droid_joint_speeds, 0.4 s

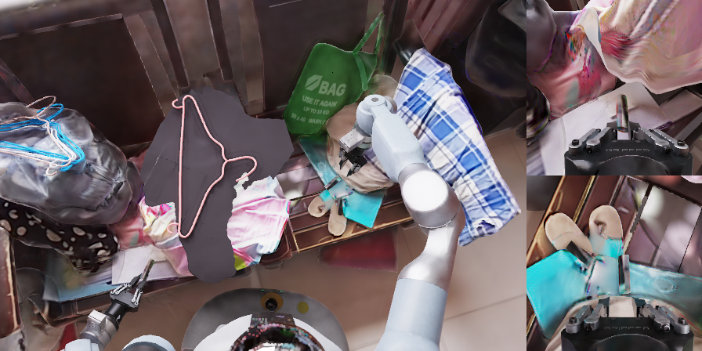R joints 22 73 -98 36 26 29 -66, 562 -216 57, -23 8 -97, 74 66 -12, 31. L joints 117 -74 -62 -103 -16 -5 40, 184 389 45, 75 -26 -61, -32 -95 1, 15. Camera 132 20 1319, 30 2 -95, 7 -100 0

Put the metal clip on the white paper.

[-0.09, 0.01, 0.14, -0.06, -0.12, 0.00, -0.01, 0.69, -0.05, 0.07, 0.11, 0.11, -0.01, -0.06, -0.09, 1.00]
